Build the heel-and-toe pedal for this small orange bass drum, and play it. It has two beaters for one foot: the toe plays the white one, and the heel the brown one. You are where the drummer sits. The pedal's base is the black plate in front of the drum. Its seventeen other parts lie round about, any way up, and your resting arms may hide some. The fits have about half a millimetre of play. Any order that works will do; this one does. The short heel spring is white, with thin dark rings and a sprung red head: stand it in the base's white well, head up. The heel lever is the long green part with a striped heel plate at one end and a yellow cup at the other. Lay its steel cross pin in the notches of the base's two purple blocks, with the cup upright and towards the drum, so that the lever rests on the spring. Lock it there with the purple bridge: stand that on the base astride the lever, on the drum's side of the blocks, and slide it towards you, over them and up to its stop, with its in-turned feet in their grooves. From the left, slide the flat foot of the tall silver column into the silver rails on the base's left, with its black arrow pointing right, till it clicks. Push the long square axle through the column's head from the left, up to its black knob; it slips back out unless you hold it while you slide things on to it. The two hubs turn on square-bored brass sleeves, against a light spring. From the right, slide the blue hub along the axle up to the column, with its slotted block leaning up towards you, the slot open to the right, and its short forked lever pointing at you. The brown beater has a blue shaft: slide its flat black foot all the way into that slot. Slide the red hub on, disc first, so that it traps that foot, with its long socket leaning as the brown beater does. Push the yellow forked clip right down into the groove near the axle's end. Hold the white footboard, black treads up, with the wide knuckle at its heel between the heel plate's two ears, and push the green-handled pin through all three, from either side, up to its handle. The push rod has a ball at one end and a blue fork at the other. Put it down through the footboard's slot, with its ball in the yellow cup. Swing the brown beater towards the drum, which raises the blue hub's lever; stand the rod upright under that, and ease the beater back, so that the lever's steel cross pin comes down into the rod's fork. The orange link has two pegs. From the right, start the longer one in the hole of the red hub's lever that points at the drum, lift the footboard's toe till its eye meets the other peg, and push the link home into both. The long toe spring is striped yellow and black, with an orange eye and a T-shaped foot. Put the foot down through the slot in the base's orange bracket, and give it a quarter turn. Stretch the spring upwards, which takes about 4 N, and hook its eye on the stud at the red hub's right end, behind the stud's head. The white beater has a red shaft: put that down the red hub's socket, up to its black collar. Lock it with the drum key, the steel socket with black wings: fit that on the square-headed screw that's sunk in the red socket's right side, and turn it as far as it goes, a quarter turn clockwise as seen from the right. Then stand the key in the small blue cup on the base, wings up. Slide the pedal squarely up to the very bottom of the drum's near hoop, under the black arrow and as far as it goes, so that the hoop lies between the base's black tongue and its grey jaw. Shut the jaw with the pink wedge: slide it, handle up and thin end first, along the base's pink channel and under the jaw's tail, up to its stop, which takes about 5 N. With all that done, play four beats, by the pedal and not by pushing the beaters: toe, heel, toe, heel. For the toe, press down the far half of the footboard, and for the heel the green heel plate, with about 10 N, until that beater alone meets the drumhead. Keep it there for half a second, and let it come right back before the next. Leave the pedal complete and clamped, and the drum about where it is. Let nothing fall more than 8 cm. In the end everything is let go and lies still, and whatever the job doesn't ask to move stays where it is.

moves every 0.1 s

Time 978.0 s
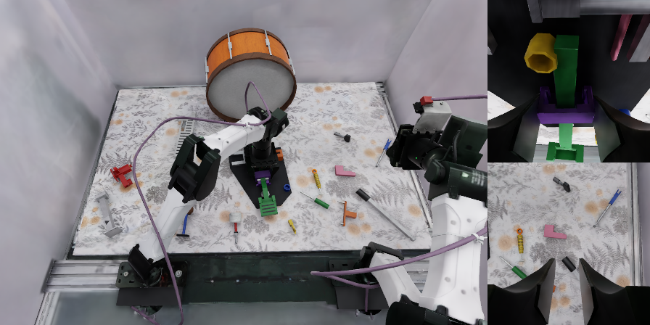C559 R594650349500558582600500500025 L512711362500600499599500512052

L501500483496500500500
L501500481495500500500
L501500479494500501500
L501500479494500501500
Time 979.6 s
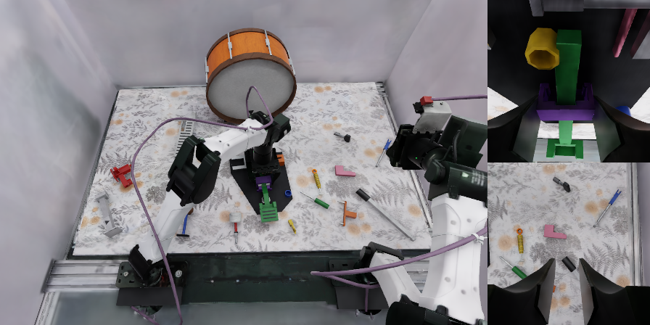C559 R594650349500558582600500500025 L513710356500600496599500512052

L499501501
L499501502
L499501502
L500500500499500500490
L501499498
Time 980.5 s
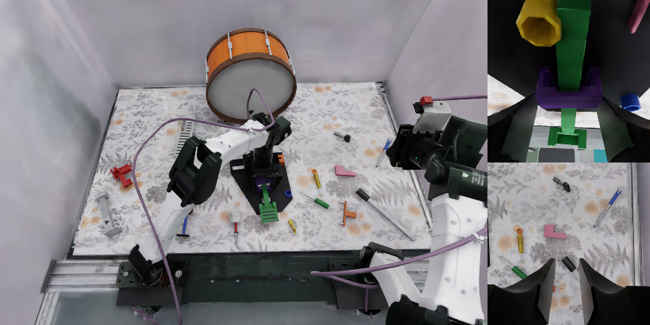C559 R594650349500558582600500500025 L513709351499599488599502510064

L502503518507499498500
L503503518508499498500
L502503517507499499500
L501503513505499499500
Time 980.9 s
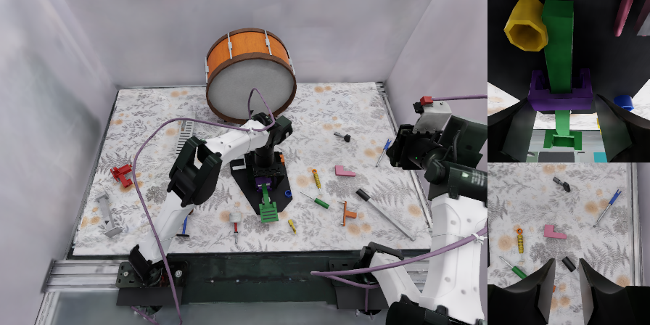C559 R594650349500558582600500500025 L514710352502600491599499510064

L498502510504499500500
L498501507
L497501504
L497500501
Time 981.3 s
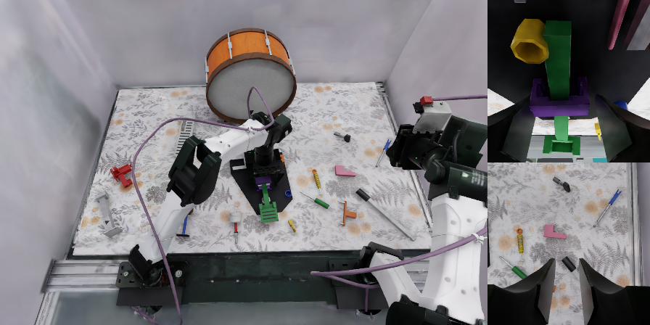C559 R594650349500558582600500500025 L514710355502600494599499511064

L498500498
L499500497
L499500497
L499500497
L499500497
L499500498
L499500498
L499500498
L499500498
L499500498
L499500498
L499500498
L499500498
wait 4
L500496500
L500493500499500499500
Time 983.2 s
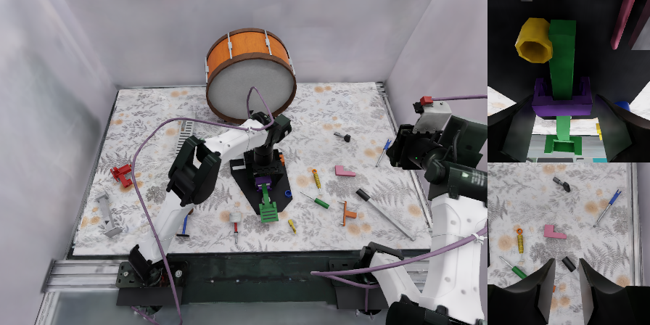C559 R594650349500558582600500500025 L514710354501600494599499511064

L500485501
L500477503
L501471505500501498500
L502468507501502497500
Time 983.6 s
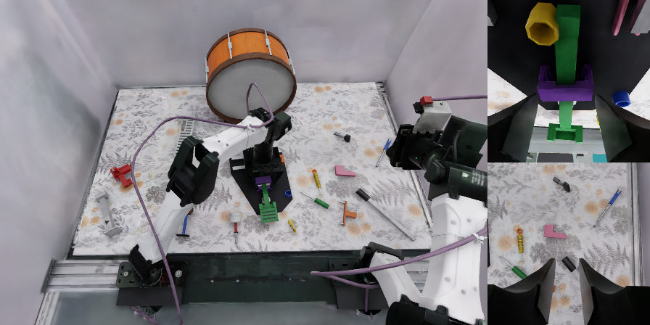C559 R594650349500558582600500500025 L513706354500600493599501511064

L500474506499506493460
L499479505498510489460
L499485505498515484460
L500489506499518480474
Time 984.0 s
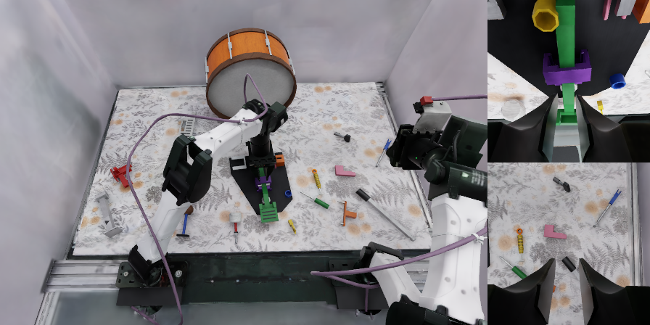C559 R594650349500558582600500500025 L512699355508599491600493505013

L501494505501521478479
L505497507503523476494
L507497509505524474500
L508496510507524473500
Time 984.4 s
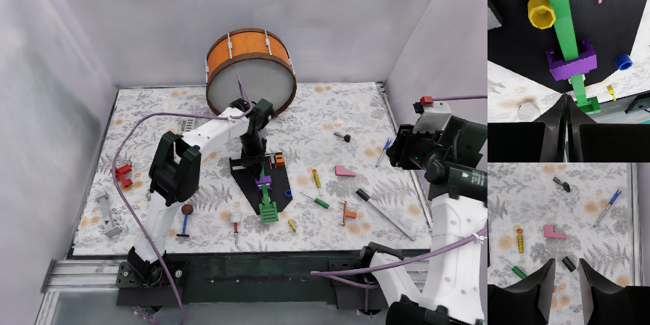C559 R594650349500558582600500500025 L509698355521597487597478492000

L510499512509523473500
L511502515510523473500
L516506517510519477500
L518509517509516481500
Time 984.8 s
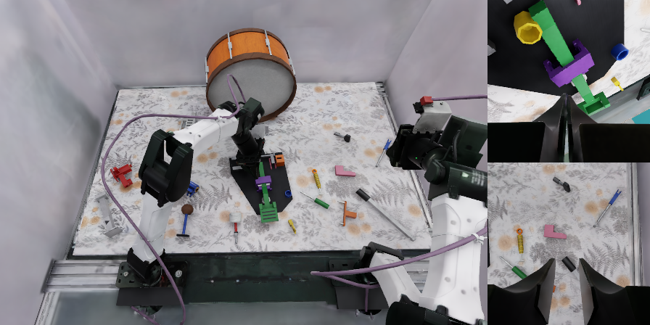C559 R594650349500558582600500500025 L508699357537592486588460475000

L518510516508512485500
L516511513506510488500
L513514511504508490500
L511515510502507492500
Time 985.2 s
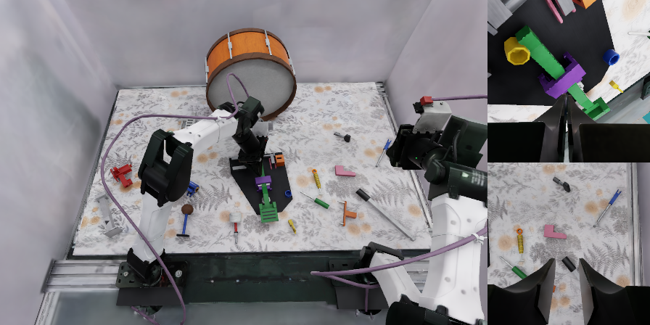C559 R594650349500558582600500500025 L511699360545588488581454465000

L510517509502506493500
L510520509501506493500
L510521509501505494500
L508521507500505495500
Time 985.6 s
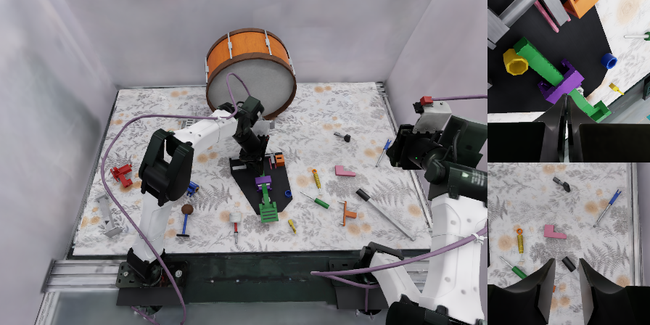C559 R594650349500558582600500500025 L513699361548587489579452461000

L506519506499504496500
L506517504499504496500
L505517504499503496500
L506517504499503496500
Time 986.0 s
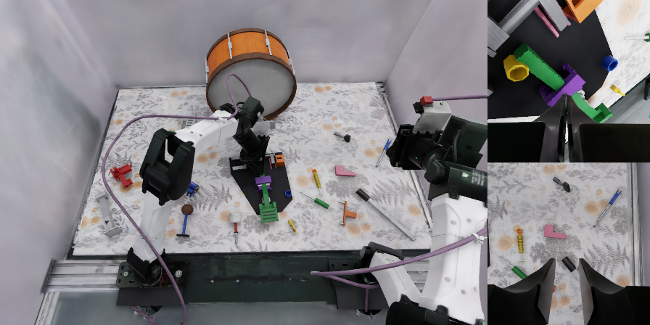C559 R594650349500558582600500500025 L513701362549586489577451460000

L504515503499503497500
L503509502
L502502501
hold
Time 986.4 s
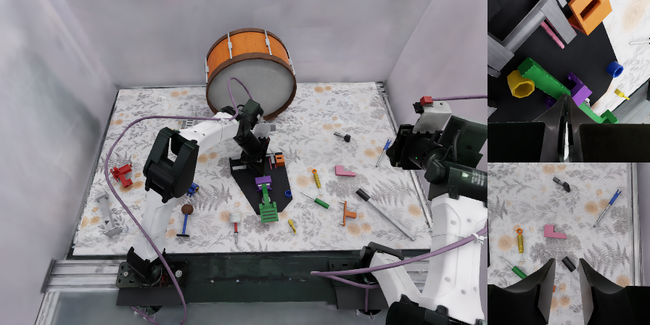C559 R594650349500558582600500500025 L514704362551585487575449459000

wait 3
L501500498499500501500
L501501497498501501500
L502501495
L503501493497501502500
L503500490
L502500487498500501500
L501500488
L501500485
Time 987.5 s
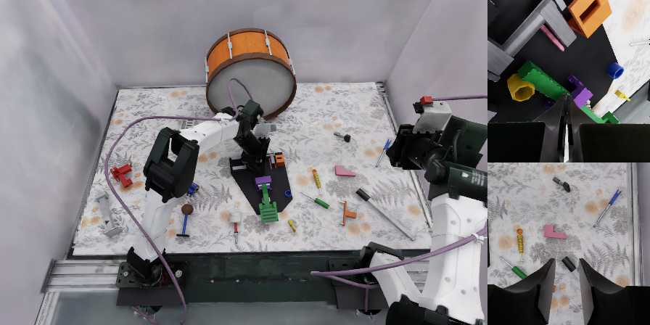C559 R594650349500558582600500500025 L514705363552585487575448459000

L501498482
L502494484
L502494485
L501494486
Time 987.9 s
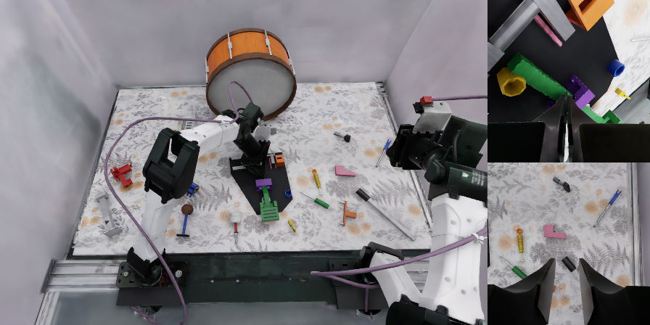C559 R594650349500558582600500500025 L514706360552584486575448459000

L501494488
L500495489
L500495490
L500495490
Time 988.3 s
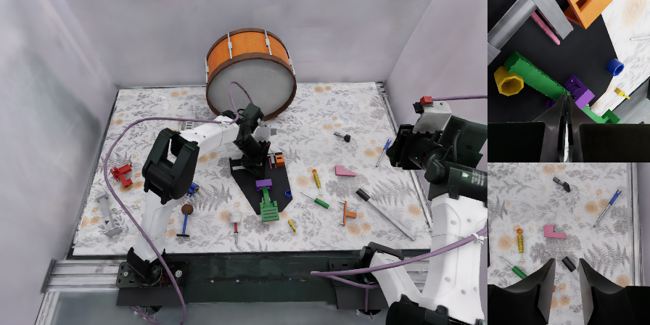C559 R594650349500558582600500500025 L514706360552584486575447459000

L500495490
L500495492
L500495493
L500496494
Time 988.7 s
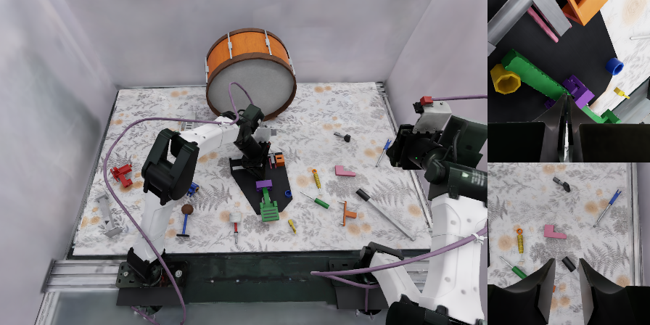C559 R594650349500558582600500500025 L514706359551585486575448459000

L500495495
L500496495
L500496495
L500496495
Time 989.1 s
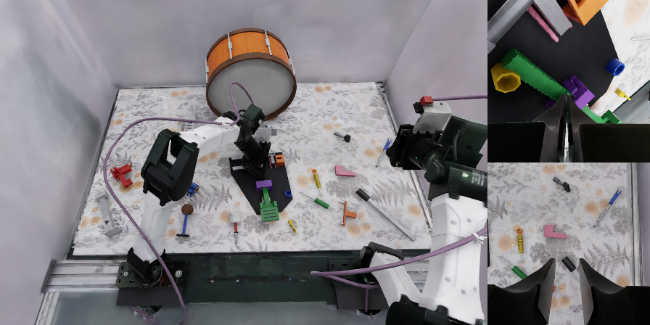C559 R594650349500558582600500500025 L514706359550586488576449459000

L500496495
L500496495
L500497495
L500497496
L501499496
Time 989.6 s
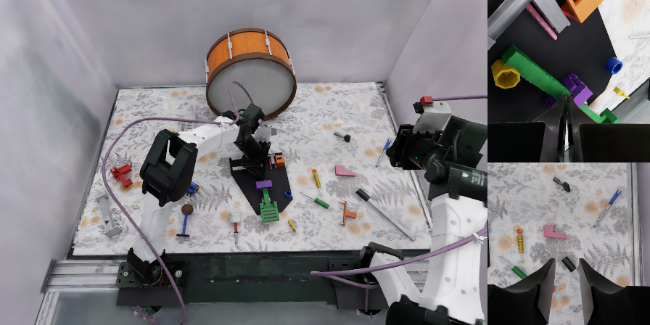C559 R594650349500558582600500500025 L514705359550586488576449459000

L501500497
L501501497
L501500497
L501500498
L500502499
